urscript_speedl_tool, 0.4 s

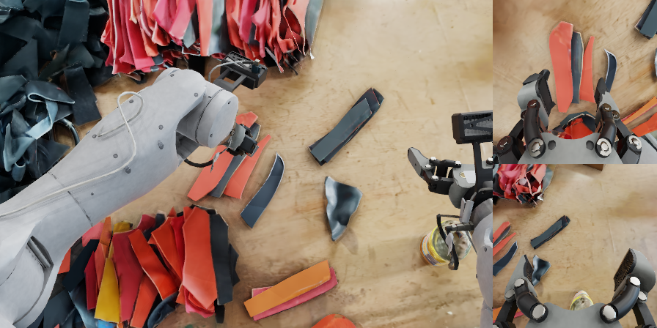R 297 821 260, -10 57 81, 99 2 12, 121. L -19 961 311, 21 97 13, 87 -12 -49, 61. Camera 1025, 0 96 27, 100 0 0

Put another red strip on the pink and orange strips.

speedl(in_tool([0.000, 0.000, 0.000, 0.00, 0.00, 0.00]), a=5) # right
rq_move(0) # right
speedl(in_tool([-0.021, -0.023, -0.001, -0.02, -0.05, -0.02]), a=5) # left
rq_move(125) # left
